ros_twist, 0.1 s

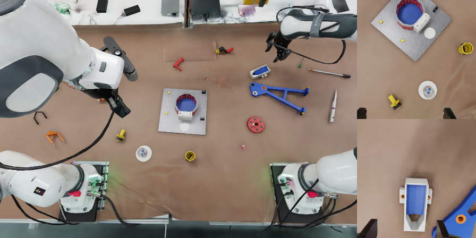R 610 -447 140, -5 4 -100, -92 -39 3, 70. L 220 220 436, 7 -9 -99, -81 -58 -1, 85. Camera -10 28 930, 33 2 -94, 0 -100 -3

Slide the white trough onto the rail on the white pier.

right_twist: {linear: {x: 0.000, y: 0.005, z: -0.044}, angular: {x: -0.01, y: -0.03, z: -0.02}}
right_gripper: {position: 0.071}
left_twist: {linear: {x: 0.000, y: 0.000, z: 0.000}, angular: {x: 0.00, y: 0.00, z: 0.00}}
left_gripper: {position: 0.085}
